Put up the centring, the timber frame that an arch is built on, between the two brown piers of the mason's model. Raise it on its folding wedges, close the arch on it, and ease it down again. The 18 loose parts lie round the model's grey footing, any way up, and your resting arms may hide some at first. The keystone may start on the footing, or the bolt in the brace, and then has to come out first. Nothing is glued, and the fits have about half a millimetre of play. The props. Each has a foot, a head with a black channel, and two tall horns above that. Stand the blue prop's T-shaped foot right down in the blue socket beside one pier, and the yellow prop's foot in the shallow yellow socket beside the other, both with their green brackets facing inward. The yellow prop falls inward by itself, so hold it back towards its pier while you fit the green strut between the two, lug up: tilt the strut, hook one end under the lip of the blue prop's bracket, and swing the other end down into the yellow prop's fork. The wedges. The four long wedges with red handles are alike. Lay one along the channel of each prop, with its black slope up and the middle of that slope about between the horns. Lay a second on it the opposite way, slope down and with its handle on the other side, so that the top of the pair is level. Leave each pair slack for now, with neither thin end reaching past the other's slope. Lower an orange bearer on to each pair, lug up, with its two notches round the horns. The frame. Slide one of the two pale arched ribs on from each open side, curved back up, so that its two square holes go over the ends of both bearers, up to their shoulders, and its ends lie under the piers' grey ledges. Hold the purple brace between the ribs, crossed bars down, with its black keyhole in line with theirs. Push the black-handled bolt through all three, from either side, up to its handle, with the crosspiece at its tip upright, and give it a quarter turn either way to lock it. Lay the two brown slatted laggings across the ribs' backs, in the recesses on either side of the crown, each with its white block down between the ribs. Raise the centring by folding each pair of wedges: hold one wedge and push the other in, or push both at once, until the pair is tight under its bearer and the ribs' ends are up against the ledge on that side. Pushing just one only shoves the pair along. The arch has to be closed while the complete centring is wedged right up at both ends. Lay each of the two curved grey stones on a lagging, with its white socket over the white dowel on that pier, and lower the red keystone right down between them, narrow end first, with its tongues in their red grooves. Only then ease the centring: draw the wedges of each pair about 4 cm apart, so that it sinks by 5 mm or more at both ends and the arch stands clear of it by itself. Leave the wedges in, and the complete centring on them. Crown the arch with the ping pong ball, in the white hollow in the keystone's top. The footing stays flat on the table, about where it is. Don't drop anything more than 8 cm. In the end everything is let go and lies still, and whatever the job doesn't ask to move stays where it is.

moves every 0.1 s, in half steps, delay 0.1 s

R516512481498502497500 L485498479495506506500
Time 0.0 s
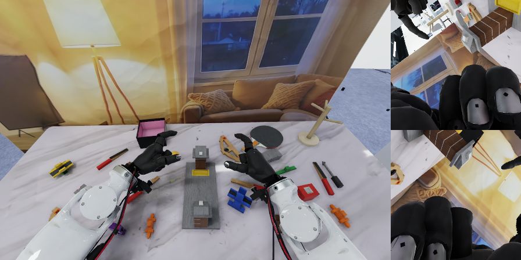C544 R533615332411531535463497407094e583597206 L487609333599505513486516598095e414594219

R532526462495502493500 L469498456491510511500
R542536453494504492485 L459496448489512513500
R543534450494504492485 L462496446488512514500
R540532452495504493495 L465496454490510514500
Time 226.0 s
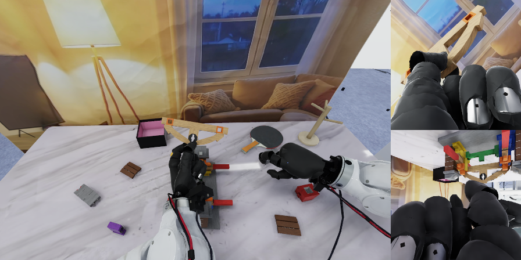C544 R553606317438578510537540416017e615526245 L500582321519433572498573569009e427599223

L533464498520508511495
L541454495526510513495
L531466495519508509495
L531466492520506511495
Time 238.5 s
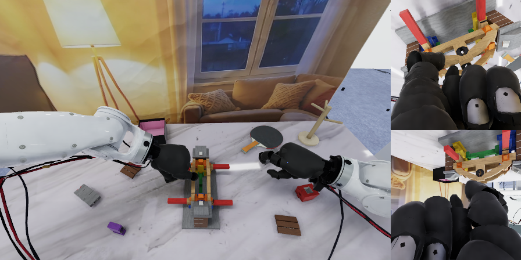C544 R554606317438578511537540416018e616527244 L490613313511599489594493532014e402529264

L443508474491474491505
L448512478491478494500
L452512478491478494500
L443514474490472493500
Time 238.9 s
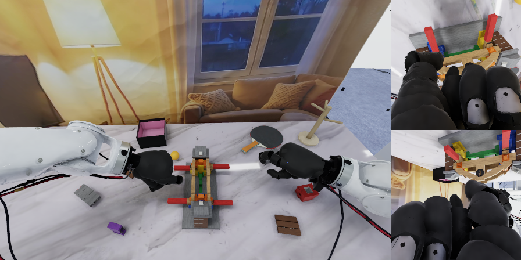C544 R554606317438578511537540416018e616527244 L480614309518597487587490548018e392530256

L451514479491478494500
L452514478491478494505
L444514476490472493505
L449514477489478495500
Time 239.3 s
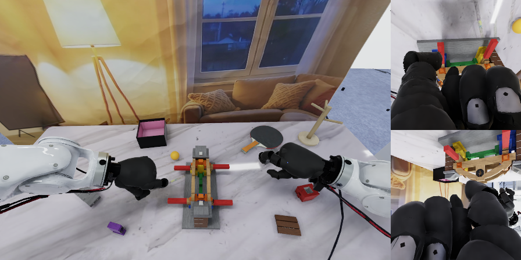C544 R554606317438578511537540416018e616527244 L469617306525596485577490563021e385531246

L452514478491478494500
L445514475490474493500
L451516476491478494500
L452516478491478494505
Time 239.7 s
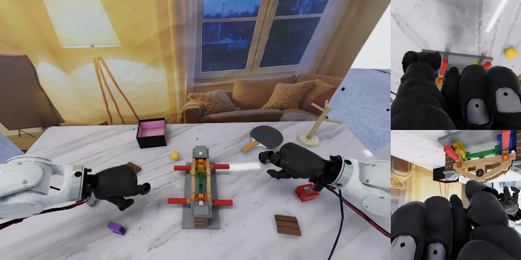C544 R554606317438578511537540416018e616527244 L457620301532593483563492577022e379533234

L444518476489472491505
L452518480491476494500
L453520479491478494500
L449520477491476491500
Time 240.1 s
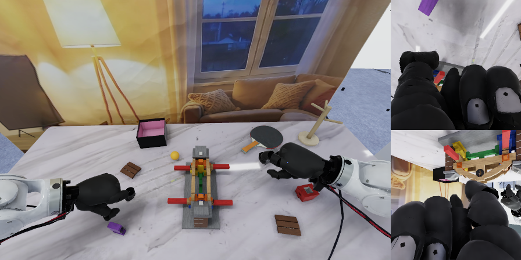C544 R554606317438578511537540416018e616527244 L447623297540590484549494587026e375534225

L448522478491476494500
L458518483492480496500
L468514486495484496500
L472514488495488496500
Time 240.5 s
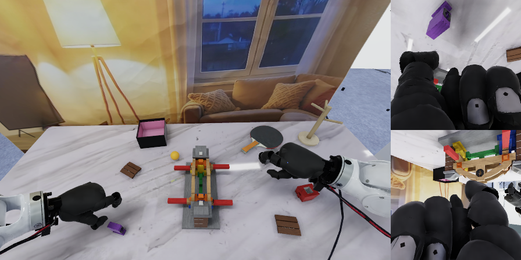C544 R554606317438578511537540416018e616527244 L439626294545588485537497593026e374534219

L477512492496490498500
L483510493496492498500
L490510493497494500500
L495514493499494498500
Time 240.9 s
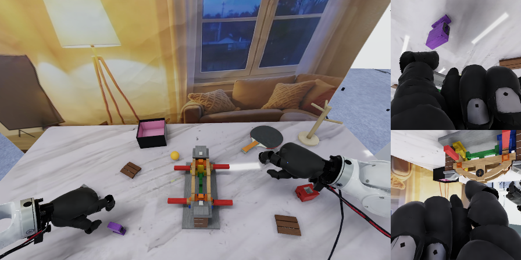C544 R554606317438578511537540416018e616527244 L434629293547587486531499595026e374534216

L498514494
L500516493497496500500
L499514496
L502508496
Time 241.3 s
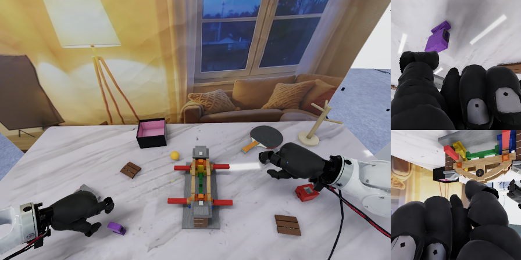C544 R554606317438578511537540416018e616527244 L434631292548587487528499596026e374535217

hold
hold
hold
L512518496499498498500
L520530493
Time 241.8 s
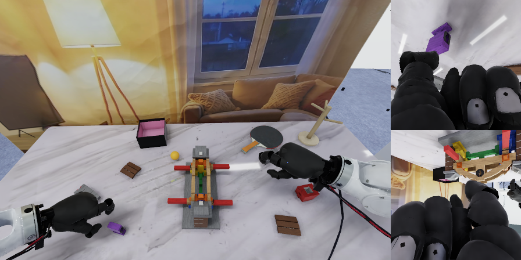C544 R554606317438578511537540416018e616527244 L434633292549587488527499596026e374535218

L517526490499498498500
L514522492
L513524494
L513522494
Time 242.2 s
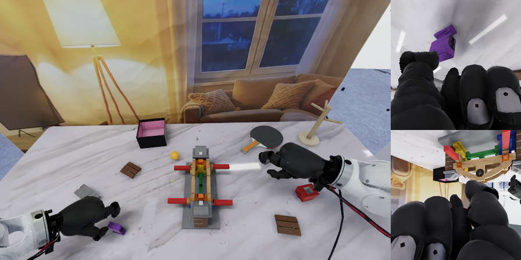C544 R554606317438578511537540416018e616527244 L437637291549586488526498597026e375536222

L509518496
L508514497
L508514497
L505510497
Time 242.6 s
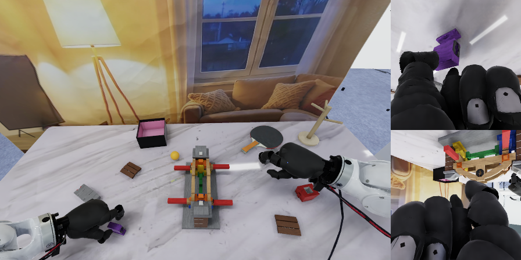C544 R554606317438578511537540416018e616527244 L439640290549586488526499597026e376537225

L505510497
L506512498
L506508498
L502504499500500500489
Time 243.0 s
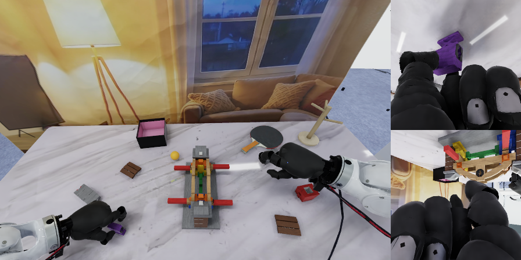C544 R554606317438578511537540416018e616527244 L440642290549586488526499597026e376538227

L500502500500500500489
hold
hold
hold
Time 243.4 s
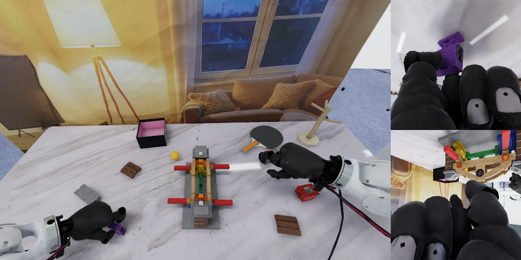C544 R554606317438578511537540416018e616527244 L441643290549586488526499597018e376538228

hold
L500500500500500500493
L500500500500500500493
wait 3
L500500500500500500489
